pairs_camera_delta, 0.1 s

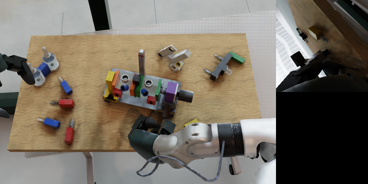R 63 71 721, 43 -51 75, -57 49 66, 0, tips -23 77 119, -20 82 117, -53 37 50. L -240 9 629, 60 64 49, 38 -76 53, 75, tips 26 36 121, 26 121 118, 49 35 46. Camera 803, -3 -46 -89

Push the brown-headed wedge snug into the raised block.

R: position x=+1 y=-7 z=+2 rotation rx=+0.5 ry=+0.0 rz=-0.3 thumb thumb_x=+0 thumb_y=+0 thumb_z=+0 middle middle_x=+0 middle_y=+0 middle_z=+0 | L: position x=+0 y=+0 z=+0 grip=+6 thumb thumb_x=+0 thumb_y=+0 thumb_z=+0 index index_x=+0 index_y=-1 index_z=+0
